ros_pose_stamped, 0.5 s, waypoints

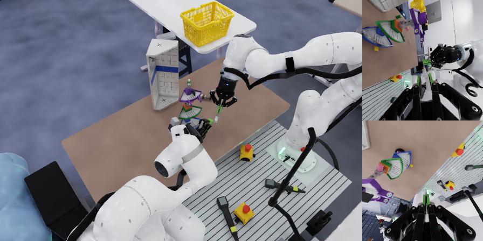R 254 -37 266, -14 35 -92, -81 -57 -9, 5. L 209 66 285, 29 -92 -26, 5 -26 96, 28. Camera -274 578 1171, 50 -38 -78, -60 -80 0
right_pose: {position: {x: 0.2540, y: -0.0366, z: 0.2656}, orientation: {x: -0.874, y: 0.445, z: 0.146, w: 0.128}}
right_gripper: {position: 0.0051}
left_pose: {position: {x: 0.2086, y: 0.0658, z: 0.2848}, orientation: {x: 0.787, y: 0.110, z: 0.101, w: 0.599}}
left_gripper: {position: 0.0282}

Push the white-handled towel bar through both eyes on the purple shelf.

right_pose: {position: {x: 0.2484, y: -0.0274, z: 0.2676}, orientation: {x: -0.835, y: 0.506, z: 0.165, w: 0.141}}
right_gripper: {position: 0.0000}
left_pose: {position: {x: 0.2081, y: 0.0662, z: 0.2845}, orientation: {x: 0.787, y: 0.106, z: 0.107, w: 0.598}}
left_gripper: {position: 0.0283}
